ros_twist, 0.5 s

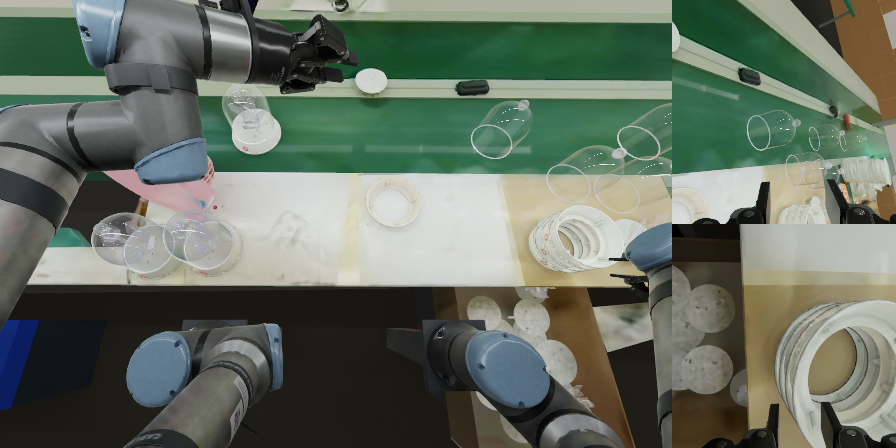R 187 -621 159, 25 0 -97, 97 -1 25, 32. L 467 -14 417, 38 -80 -47, -12 -54 83, 41. Camera 77 2 758, 33 -1 -94, 0 -100 1

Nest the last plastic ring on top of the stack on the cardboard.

right_twist: {linear: {x: 0.000, y: 0.000, z: 0.000}, angular: {x: 0.00, y: 0.00, z: 0.00}}
right_gripper: {position: 0.031}
left_twist: {linear: {x: -0.003, y: 0.009, z: 0.000}, angular: {x: 0.01, y: 0.01, z: 0.02}}
left_gripper: {position: 0.040}
